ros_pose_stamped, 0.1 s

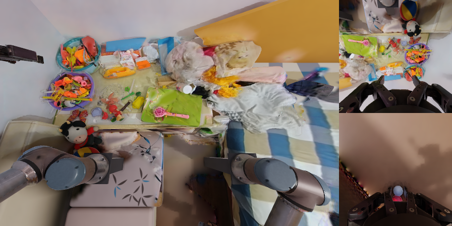R -600 -355 20, 0 0 -100, 64 77 0, 43. L 378 484 1093, 48 2 -88, 0 100 3, 88. Camera 73 2 1429, 32 0 -95, 0 -100 0
right_pose: {position: {x: -0.5997, y: -0.3551, z: 0.0204}, orientation: {x: -0.341, y: -0.940, z: 0.002, w: 0.001}}
right_gripper: {position: 0.0433}
left_pose: {position: {x: 0.3779, y: 0.4838, z: 1.0927}, orientation: {x: 0.002, y: 0.969, z: 0.013, w: 0.246}}
left_gripper: {position: 0.0876}

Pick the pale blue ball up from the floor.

right_pose: {position: {x: -0.5998, y: -0.3551, z: 0.0202}, orientation: {x: -0.340, y: -0.940, z: 0.001, w: 0.001}}
right_gripper: {position: 0.0082}
